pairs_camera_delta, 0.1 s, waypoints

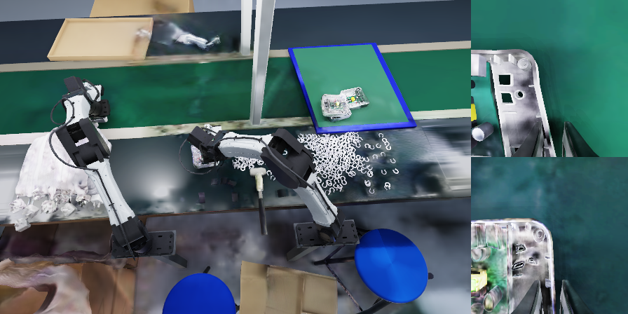R -74 -17 1033, -5 1 100, 99 -14 5, 16. L -571 -199 1136, -5 -3 100, 99 -12 4, 16. Camera 928, -1 -46 -89

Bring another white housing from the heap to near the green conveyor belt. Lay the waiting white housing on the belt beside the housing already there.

R: position x=-3 y=-27 z=-46 rotation rx=+3.0 ry=-4.4 rz=+2.3 grip=+1 | L: position x=+0 y=-16 z=-28 rotation rx=+2.1 ry=-1.0 rz=+0.4 grip=+1
